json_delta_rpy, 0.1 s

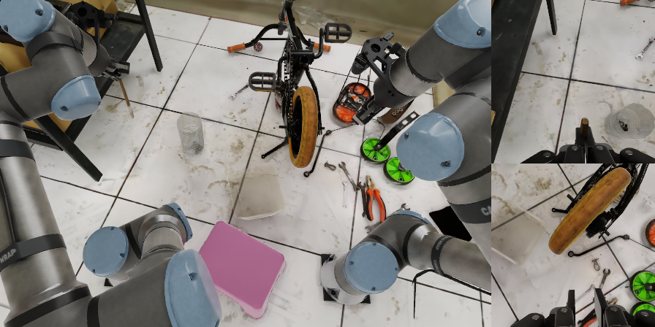R 301 -266 421, 21 13 -97, 74 -67 7, 21. L 402 338 403, 47 -2 -89, -4 -100 0, 5. Camera -137 -13 978, 47 1 -88, 6 -100 2

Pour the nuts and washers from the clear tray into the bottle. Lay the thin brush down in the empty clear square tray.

{"right": {"position": {"x": 0.3, "y": 0.3, "z": -0.2}}, "left": {"position": {"x": 2.2, "y": -14.0, "z": -11.4}, "rotation": {"roll": 1.3, "pitch": 2.3, "yaw": -3.8}, "grip": 0.00}}
